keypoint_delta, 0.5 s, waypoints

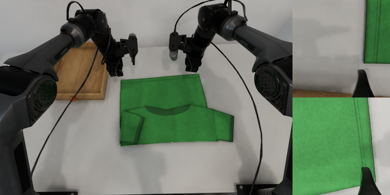R 136 538 440, -9 99 8, 12 -7 99, 31. L -120 538 427, 14 99 5, 7 4 -100, 35. Camera 621, -3 87 49, 100 4 0

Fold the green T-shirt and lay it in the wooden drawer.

R538498515493499491473499500 L499499502499500508499499499
